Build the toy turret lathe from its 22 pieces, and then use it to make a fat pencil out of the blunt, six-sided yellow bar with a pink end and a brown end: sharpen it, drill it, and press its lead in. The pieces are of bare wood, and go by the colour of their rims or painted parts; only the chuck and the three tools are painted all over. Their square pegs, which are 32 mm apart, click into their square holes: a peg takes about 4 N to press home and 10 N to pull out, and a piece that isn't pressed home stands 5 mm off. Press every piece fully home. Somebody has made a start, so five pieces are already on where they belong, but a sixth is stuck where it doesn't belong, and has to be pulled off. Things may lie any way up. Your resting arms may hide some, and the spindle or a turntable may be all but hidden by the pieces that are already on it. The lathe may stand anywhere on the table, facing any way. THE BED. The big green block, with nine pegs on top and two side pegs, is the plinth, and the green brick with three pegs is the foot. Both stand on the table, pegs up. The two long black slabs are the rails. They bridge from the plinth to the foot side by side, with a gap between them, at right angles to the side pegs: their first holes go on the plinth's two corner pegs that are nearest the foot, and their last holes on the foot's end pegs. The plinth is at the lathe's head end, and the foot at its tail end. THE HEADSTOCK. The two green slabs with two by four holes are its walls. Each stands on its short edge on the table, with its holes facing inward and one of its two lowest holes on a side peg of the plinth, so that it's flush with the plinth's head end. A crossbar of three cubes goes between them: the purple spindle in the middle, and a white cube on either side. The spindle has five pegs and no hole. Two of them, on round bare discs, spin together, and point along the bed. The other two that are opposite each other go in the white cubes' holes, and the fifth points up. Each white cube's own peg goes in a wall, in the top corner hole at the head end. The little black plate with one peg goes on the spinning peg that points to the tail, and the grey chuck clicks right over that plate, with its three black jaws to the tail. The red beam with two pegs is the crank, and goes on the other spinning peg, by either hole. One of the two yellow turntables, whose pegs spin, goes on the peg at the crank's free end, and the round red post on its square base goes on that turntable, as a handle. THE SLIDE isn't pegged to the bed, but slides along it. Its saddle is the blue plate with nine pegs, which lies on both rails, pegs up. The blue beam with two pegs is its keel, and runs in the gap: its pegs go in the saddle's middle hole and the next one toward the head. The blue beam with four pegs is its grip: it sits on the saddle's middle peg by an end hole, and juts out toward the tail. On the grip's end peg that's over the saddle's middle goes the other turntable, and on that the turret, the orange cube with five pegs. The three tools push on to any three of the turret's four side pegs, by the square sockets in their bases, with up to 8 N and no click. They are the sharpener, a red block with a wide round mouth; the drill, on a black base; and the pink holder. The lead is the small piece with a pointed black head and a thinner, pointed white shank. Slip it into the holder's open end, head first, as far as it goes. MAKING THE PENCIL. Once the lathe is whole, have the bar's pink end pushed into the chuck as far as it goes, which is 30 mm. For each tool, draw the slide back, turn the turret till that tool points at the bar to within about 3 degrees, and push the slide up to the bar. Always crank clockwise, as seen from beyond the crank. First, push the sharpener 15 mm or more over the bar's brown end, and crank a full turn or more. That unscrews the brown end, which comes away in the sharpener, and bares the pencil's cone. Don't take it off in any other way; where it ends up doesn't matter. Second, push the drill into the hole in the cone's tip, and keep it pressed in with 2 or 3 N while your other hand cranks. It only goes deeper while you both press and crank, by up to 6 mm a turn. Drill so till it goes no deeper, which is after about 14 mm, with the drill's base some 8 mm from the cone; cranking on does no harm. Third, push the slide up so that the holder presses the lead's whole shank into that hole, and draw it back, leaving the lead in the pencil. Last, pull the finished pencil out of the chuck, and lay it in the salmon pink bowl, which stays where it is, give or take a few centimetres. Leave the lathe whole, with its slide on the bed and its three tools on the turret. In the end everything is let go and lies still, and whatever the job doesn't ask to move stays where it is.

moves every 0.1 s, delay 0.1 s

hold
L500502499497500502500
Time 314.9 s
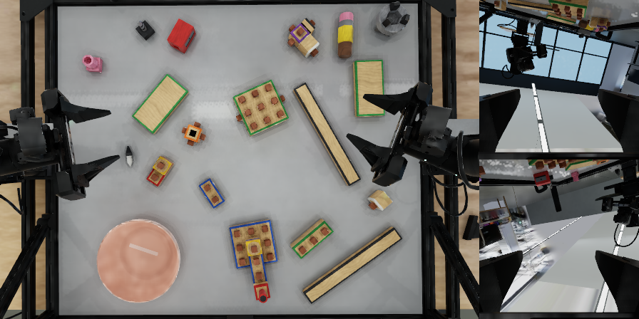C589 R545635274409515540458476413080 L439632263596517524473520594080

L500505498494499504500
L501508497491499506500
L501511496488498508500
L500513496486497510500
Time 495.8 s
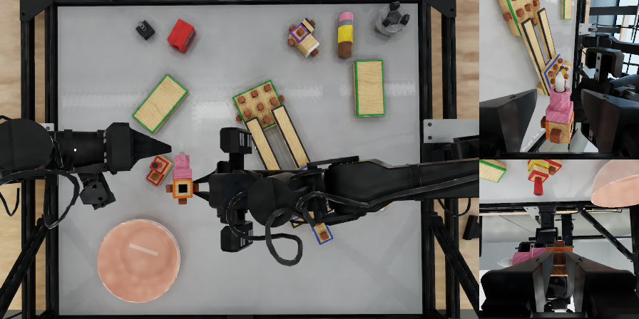C589 R474630241413549496503496400013 L463624255587549502549413503045

L496497500
L496497501
L498497501
L499498501
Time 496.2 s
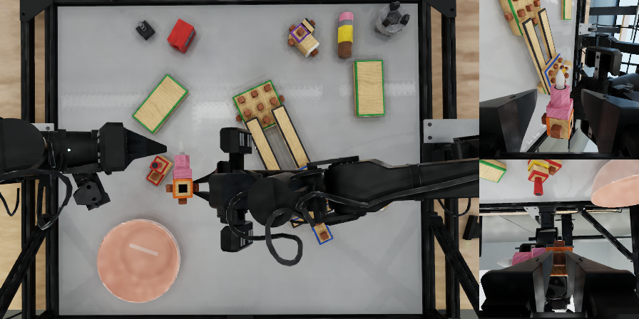C589 R474631241413549496503496400013 L462624255587550502550413503045

L500498500
hold
hold
hold
hold
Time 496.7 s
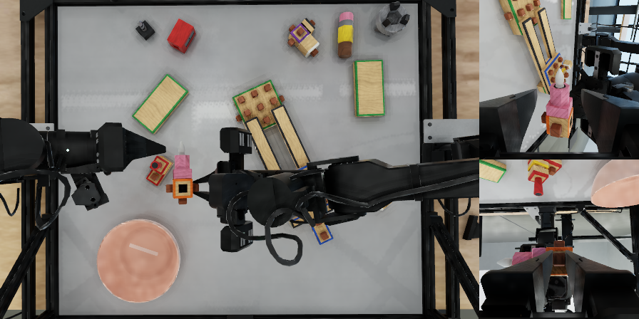C589 R474631241413549496503496400013 L462624255587550502549413502045

L501500503500499501500
L504503510500497504500
L506507521500495509500
L508511533500493513500
L508516542499491517500
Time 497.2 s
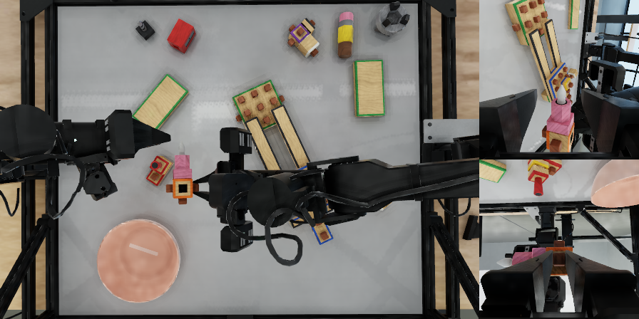C589 R474631241413549496503496400013 L464626263581559507558419506045

L506520550497489520500
L501523557494488521500
L496527563491487522500
L489530565489486522500
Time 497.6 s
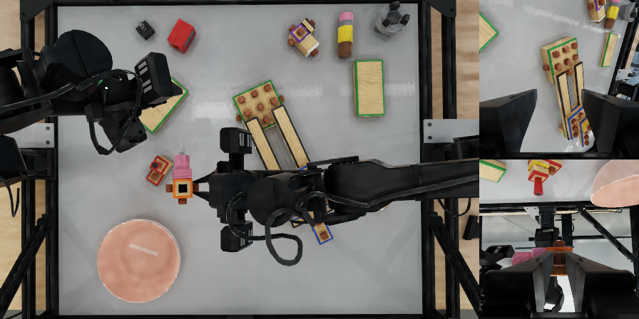C589 R474631241413549496503496400013 L464635285558580513577440524045

L482533565487486522500
L475535562484487520500
L470534558483487518500
L466533552482487515500
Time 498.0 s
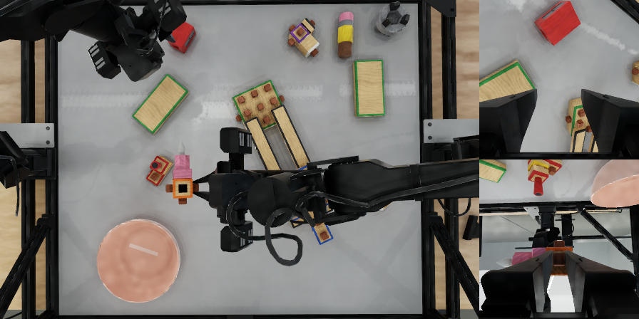C589 R474631241413549496503496400013 L453650313529596500582475552045

L465531544483488512500
L466527535484489509500
L470521527486491507500
L477516519490494504500
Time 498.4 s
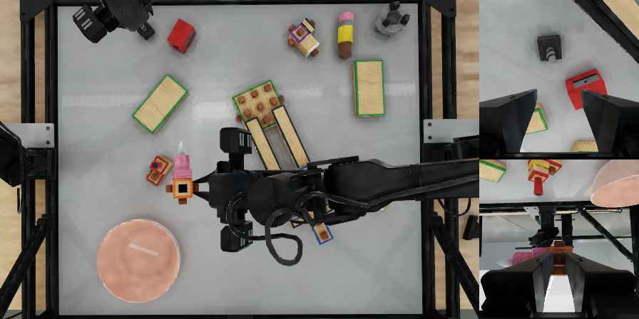C589 R474631241413549496503496400013 L441660326519597484576496565045

L487510511494497502500
L496504504
hold
hold
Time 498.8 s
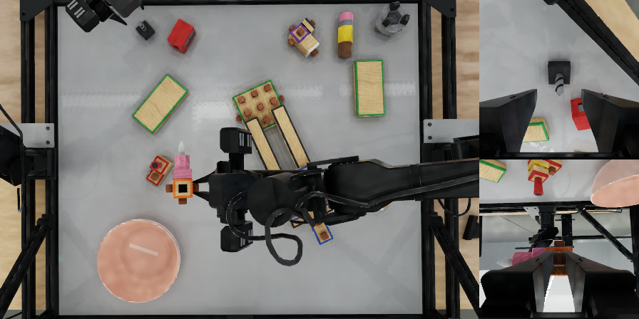C589 R474631241413549496503496400013 L437662329518596480574500568045

hold
hold
L501504500
L502508499
L502511497
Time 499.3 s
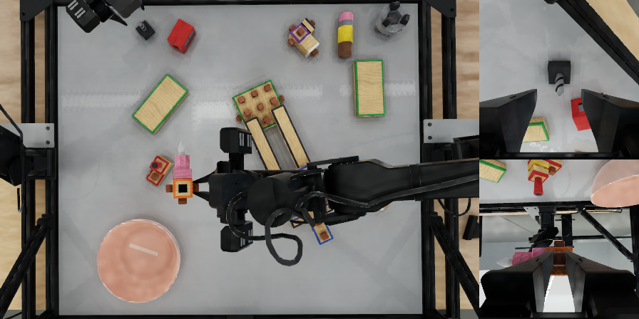C589 R474631241413549496503496400013 L438664329518596480574500567045

L502511497
L502510498
L502510498
L501509498
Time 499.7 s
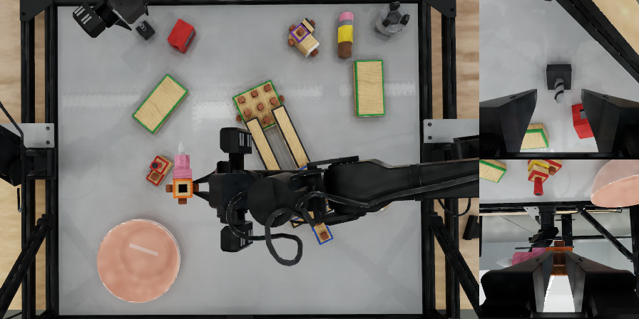C589 R474631241413549496503496400013 L439668328518596480574500567045

L501508498
L501506498
L501506498
L501506498
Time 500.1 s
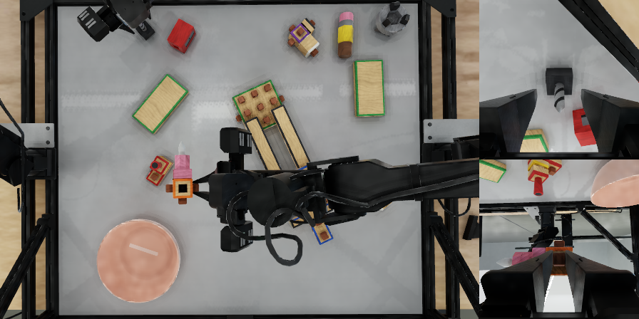C589 R474631241413549496503496400013 L439670327518596480574500567045

L500506499
L500506499
L500505499
L501505499
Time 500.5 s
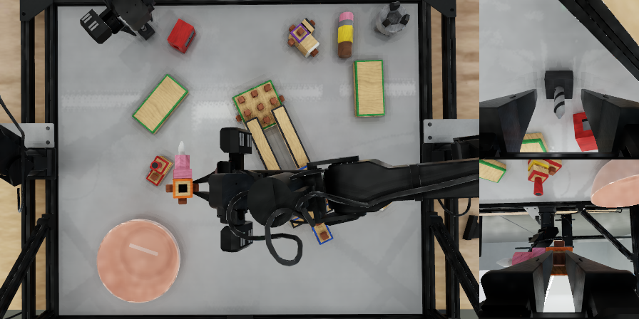C589 R474631241413549496503496400013 L439672327518596480574500567045

L501505498
L501505498
L501505498
L501505498
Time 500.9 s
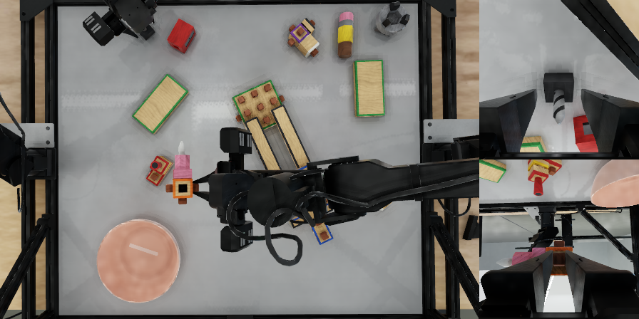C589 R474631241413549496503496400013 L440674326518596480574500567045

L501505498
L501505499
L500504499
L500502499
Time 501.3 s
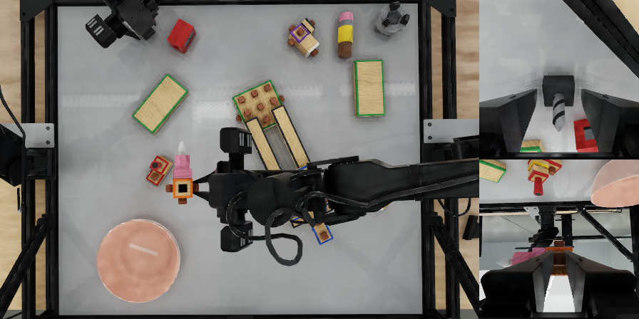C589 R474631241413549496503496400013 L440676326518596480574500567045

hold
L500500500500499500460
L500500500500500500460
L500500499500500500468
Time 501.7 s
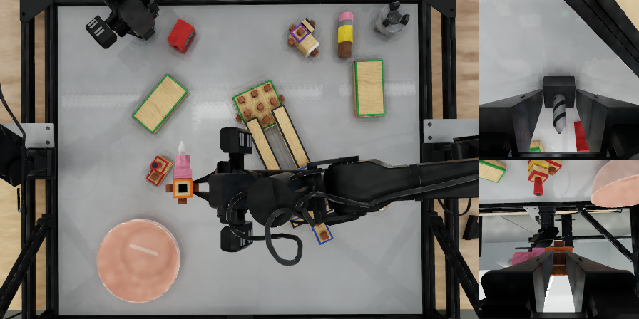C589 R474631241413549496503496400013 L440676326518596480574500567029

L500500500500500500471
L499500500500500500471
L500500500500500500471
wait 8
R497493507496507498490 L499494501
R493484513492513497490 L498489503
R493483514492514497490 L499488504
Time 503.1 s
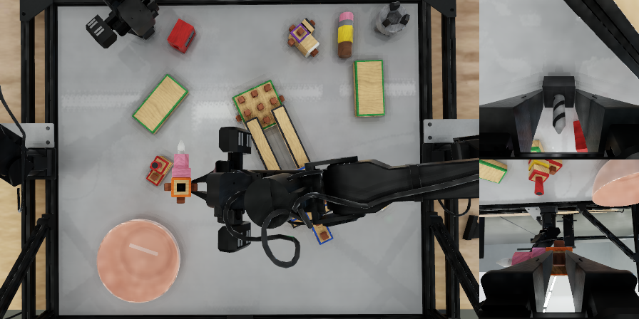C589 R473628243414551500495492400013 L440674326518596480574500568029

R496487511494511499490 L499491502
R497488510495509499490 L499493501
R497489508495508499490 L499493502
R498484512493512499490 L504487500502501498490
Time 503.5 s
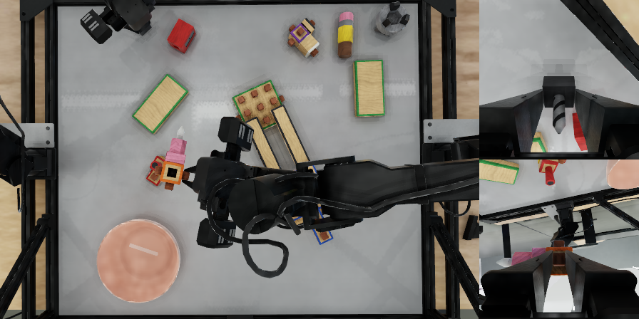C589 R471623247416553508481485403013 L439671327518596480574500568029

R498480517492516499490 L508480498504501497490
R500480519491519500490 L510476497505502496490
R501483519492519500490 L510477496504502496490
R502490515493515500490 L509482496503502497490
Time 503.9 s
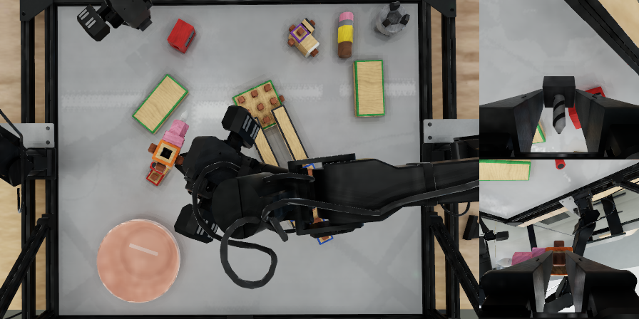C589 R470616255420556523458475413013 L443662326522596485575493566029

R502495512495512501490 L508486496503502497490
R502498510496510501490 L507487496503501497490
R502498509496509501490 L506489496503501498490
R502498509496509502490 L507490496503501498490
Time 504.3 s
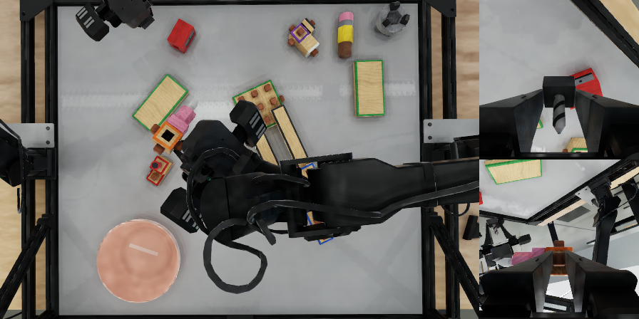C589 R471615259424557531445470422013 L446657324525596488576488564029

R501501509497510502490 L506489495503501497490
R501502510497511502490 L506488495503501497490
R502503509497509501490 L506489496502501498490
R502505509497509502490 L506489495502502497490
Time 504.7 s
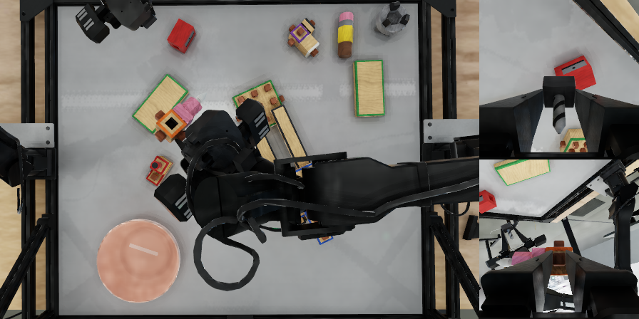C589 R472615263428557539436465431013 L448653322529595491577483562029

R502506509497509503490 L506489494503502497490
R502508509497510503490 L506488494503502497490
R501508509497509502490 L506490495502501497490
R502509508497509502490 L505490495502501497490
